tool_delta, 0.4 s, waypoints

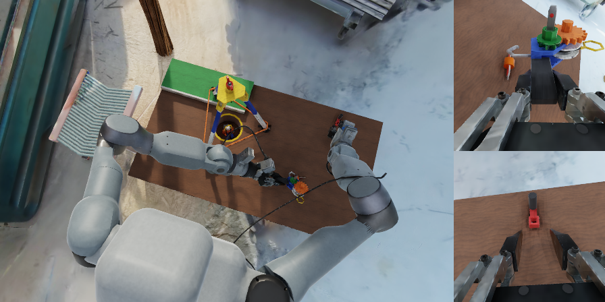R 482 1348 432, 24 75 61, 93 0 -37, 38. L 220 1283 190, 83 52 -19, 6 -41 -91, 24. Camera 1541, 0 97 24, 100 0 0

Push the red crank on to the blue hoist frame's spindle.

R501498542500500500499 L500500500500500500476
